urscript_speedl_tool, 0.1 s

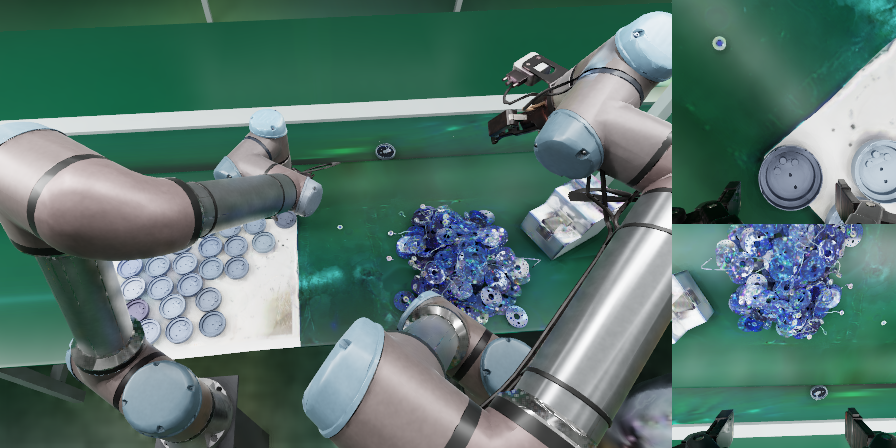R 335 535 555, -7 88 46, -100 -4 -8, 88. L -148 896 654, 0 100 0, -61 0 -79, 78. Camera 945, 0 83 56, 100 0 0

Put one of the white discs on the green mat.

speedl(in_tool([0.000, 0.000, 0.000, 0.00, 0.00, 0.00]), a=5) # right
rq_move(0) # right
speedl(in_tool([0.003, 0.004, 0.080, 0.00, 0.00, 0.00]), a=5) # left
rq_move(30) # left
